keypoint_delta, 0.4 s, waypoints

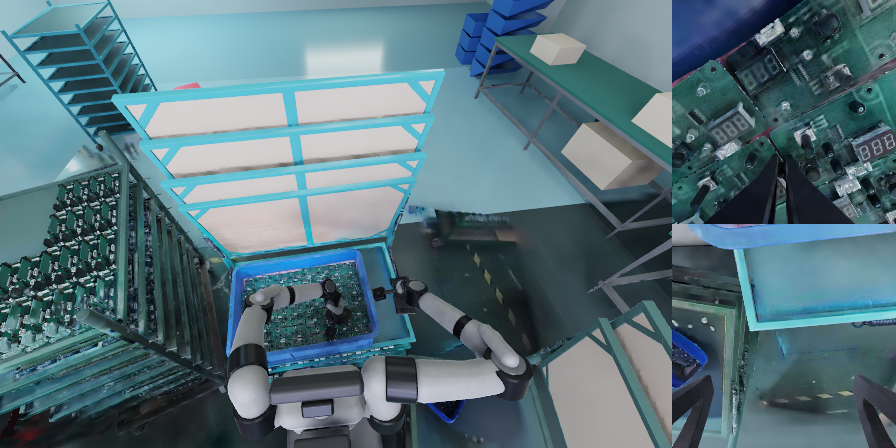R 227 1006 408, 2 100 3, -7 -3 100, 89. L -10 1199 389, -4 99 -13, -93 1 36, 5. Camera 1218, -1 79 62, 100 2 0

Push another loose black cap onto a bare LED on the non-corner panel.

L479463495508500496501500504
